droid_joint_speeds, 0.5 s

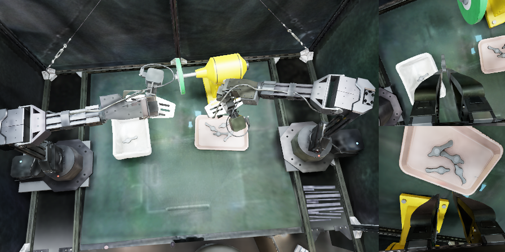R joints -24 2 21 1 65 -134, 141 -151 97, -1 -2 -100, -35 94 -1, 24. L joints 5 4 -2 24 85 -71, 133 102 231, 40 -1 -91, -23 -97 -8, 8. Camera -221 -6 1044, 32 -1 -95, -7 -100 -1

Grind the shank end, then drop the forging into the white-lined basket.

[0.06, 0.16, -0.12, 0.00, -0.03, -0.04, 0.60, 0.06, -0.43, 0.58, -0.31, -0.28, -0.20, 1.00]
